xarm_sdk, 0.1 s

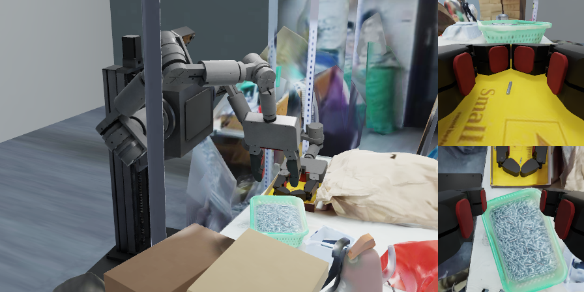R 492 -64 151, 0 45 -89, 100 -1 0, 106. L 517 39 25, -4 -99 -16, -100 5 -6, 1. Base. Head 0 30. Camera 893 -1705 884, -33 88 -34, 94 35 0
right.set_servo_cartesian([492.1, -64.0, 151.4, -179.8, -26.5, 89.1])
right.set_gripper_position(850)
left.set_servo_cartesian([516.9, 39.3, 24.8, -159.4, -80.2, -113.0])
left.set_gripper_position(11)
base.move(0.0, 0.0, 0.0)
head.move(0.0, 30.0)

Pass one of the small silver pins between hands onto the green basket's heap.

right.set_servo_cartesian([492.1, -64.1, 151.4, -179.8, -26.6, 89.2])
left.set_servo_cartesian([517.8, 46.2, 24.2, -161.0, -79.8, -111.2])
left.set_gripper_position(0)
